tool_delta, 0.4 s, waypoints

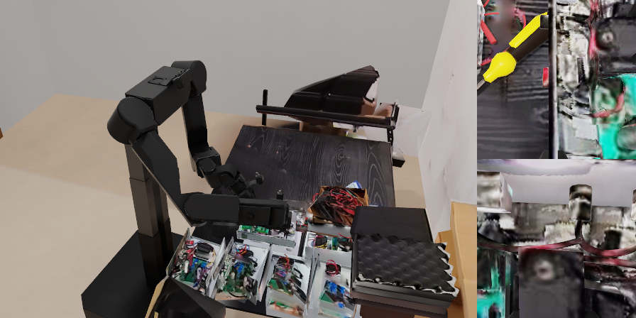R 139 1141 1219, 3 91 41, 98 4 -17, 28. L 66 1115 1307, 62 76 -21, -20 -10 -97, 4. Base. Camera 1244, 0 56 83, 100 0 0

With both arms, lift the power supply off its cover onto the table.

R504508487497501498472 L509505494498503499496 B500500500
